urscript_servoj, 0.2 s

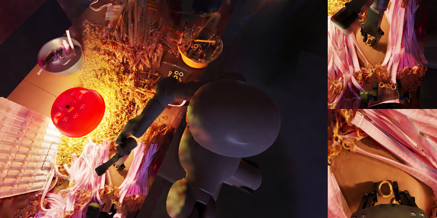R joints 63 -10 -96 -64 78 44 -14, 372 272 15, 20 49 -85, 93 -36 1, 29. L joints -23 108 49 -94 -50 -12 -68, 277 417 183, 14 -56 -82, -97 -25 0, 35. Camera 123 155 1014, 15 -31 -94, -90 -44 0
servoj([1.0940, -0.1707, -1.6751, -1.1238, 1.3581, 0.7606, -0.2402]) # right
rq_move(151) # right
servoj([-0.3996, 1.8897, 0.8574, -1.6462, -0.8736, -0.2149, -1.1871]) # left
rq_move(127) # left

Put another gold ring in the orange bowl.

servoj([1.1065, -0.1620, -1.6562, -1.1546, 1.3781, 0.7844, -0.2624]) # right
rq_move(210) # right
